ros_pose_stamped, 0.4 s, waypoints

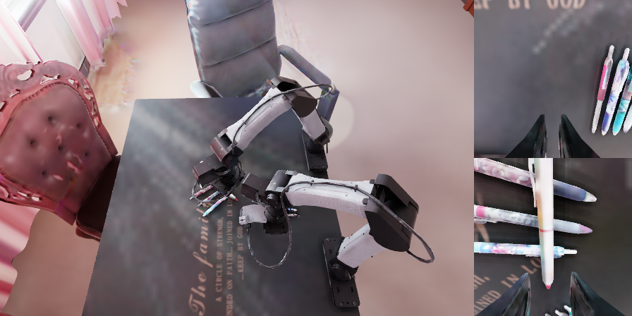R 332 -37 49, -3 -2 -100, -64 -77 4, 37. L 199 111 80, -1 1 -100, 0 -100 -1, 15. Camera 316 455 948, -1 -57 -82, -100 2 0
right_pose: {position: {x: 0.3322, y: -0.0368, z: 0.0490}, orientation: {x: 0.940, y: -0.341, z: -0.012, w: 0.015}}
right_gripper: {position: 0.0375}
left_pose: {position: {x: 0.1995, y: 0.1106, z: 0.0795}, orientation: {x: -1.000, y: 0.000, z: 0.006, w: 0.006}}
left_gripper: {position: 0.0147}

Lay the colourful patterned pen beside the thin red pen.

right_pose: {position: {x: 0.3227, y: -0.0264, z: 0.0250}, orientation: {x: 0.937, y: -0.348, z: -0.003, w: 0.005}}
right_gripper: {position: 0.0383}
left_pose: {position: {x: 0.1994, y: 0.1105, z: 0.0795}, orientation: {x: -1.000, y: 0.000, z: 0.006, w: 0.006}}
left_gripper: {position: 0.0153}
